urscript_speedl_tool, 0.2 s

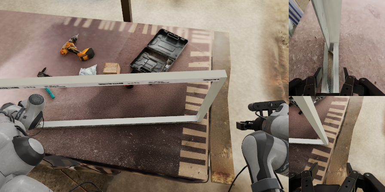R 425 806 313, -4 89 45, 100 0 8, 67. L -733 1148 462, -50 87 -1, -3 -1 100, 51. Camera 1193, -2 87 49, 100 2 0

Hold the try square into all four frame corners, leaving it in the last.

speedl(in_tool([0.000, 0.000, 0.000, 0.00, 0.00, 0.00]), a=5) # right
rq_move(61) # right
speedl(in_tool([0.001, 0.001, -0.001, 0.00, 0.00, 0.00]), a=5) # left
rq_move(110) # left
